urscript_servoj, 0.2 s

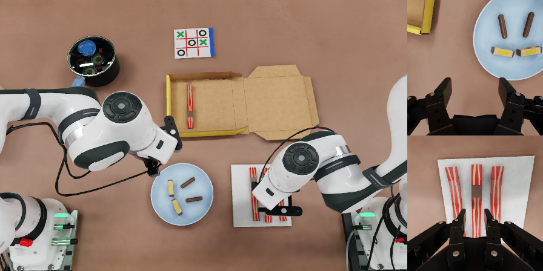R joints -25 20 91 -160 -46 152 -70, 81 -176 59, 0 0 -100, 3 100 0, 34. L joints -51 -16 -17 -157 -7 142 10, 159 176 153, 0 0 -100, -95 -31 0, 65. Camera -108 16 1032, 36 1 -93, 0 -100 -1
servoj([-0.4342, 0.3490, 1.5874, -2.7979, -0.7978, 2.6566, -1.2205]) # right
rq_move(155) # right
servoj([-0.8888, -0.2747, -0.3002, -2.7485, -0.1259, 2.4770, 0.1824]) # left
rq_move(65) # left

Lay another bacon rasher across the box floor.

servoj([-0.4216, 0.3460, 1.5810, -2.7873, -0.7955, 2.6526, -1.2211]) # right
rq_move(66) # left
